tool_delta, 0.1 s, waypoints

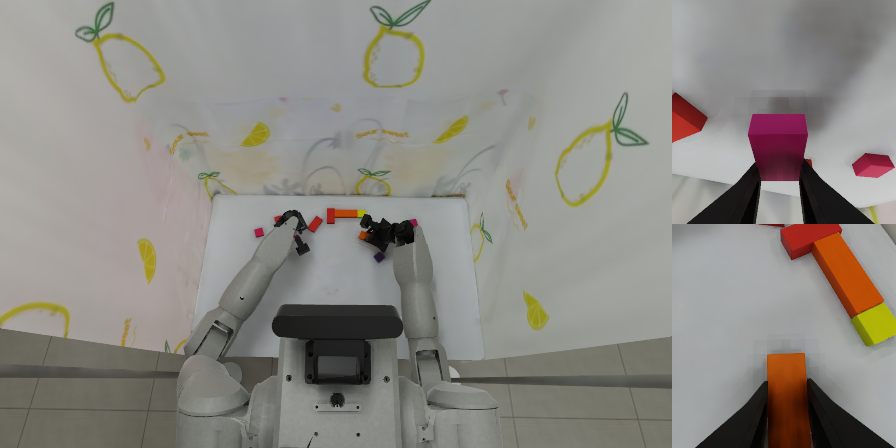R 100 1258 483, -56 79 26, 42 0 91, 29. L -186 1248 511, -16 94 29, -87 0 -49, 29. Camera 1290, -1 92 39, 100 1 0

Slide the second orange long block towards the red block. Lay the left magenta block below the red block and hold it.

R511500505509500490471 L511470489505499512471
